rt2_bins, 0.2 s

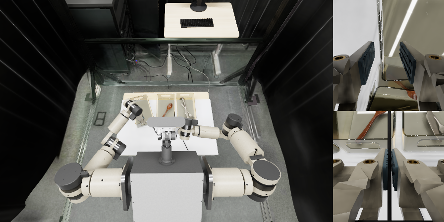R 439 -66 137, 62 11 -78, 5 -99 -11, 4. L 495 184 101, 9 -19 -98, 96 29 4, 31. Camera -92 -6 1303, 48 1 -87, 0 -100 -1

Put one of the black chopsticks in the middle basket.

0 158 153 132 129 121 148 255 128 128 128 128 128 128 146
